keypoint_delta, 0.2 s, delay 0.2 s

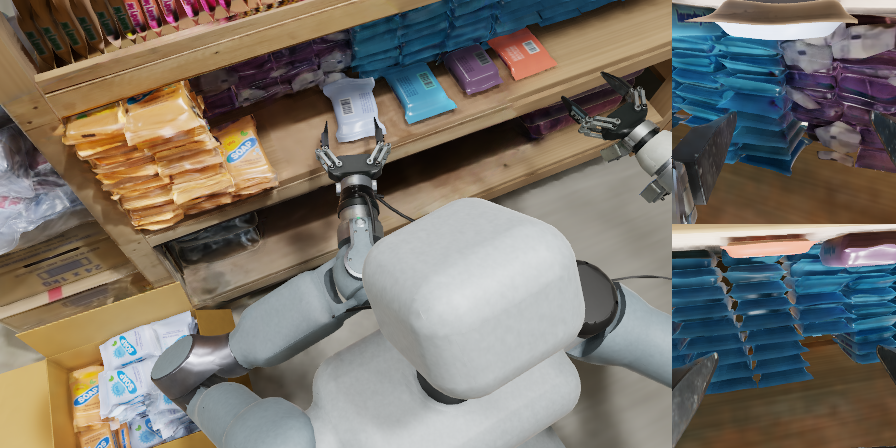R 450 803 683, -57 1 82, -82 -1 -57, 101. L 26 816 609, -6 2 100, -100 5 -6, 83. Camera 1458, 0 90 44, 100 0 0

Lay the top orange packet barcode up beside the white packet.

R500500500503500502496501497 L452497443539489518546475478
